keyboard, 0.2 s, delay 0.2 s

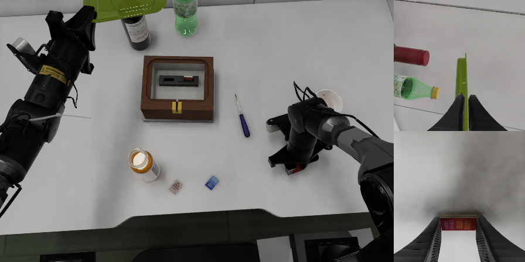R 244 847 137, 11 94 -33, 95 0 31, 31. L -195 538 360, 26 13 96, -8 -98 15, 3. Camera 862, 0 97 26, 100 0 0

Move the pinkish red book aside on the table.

R> f1 s1 x11 L> x3
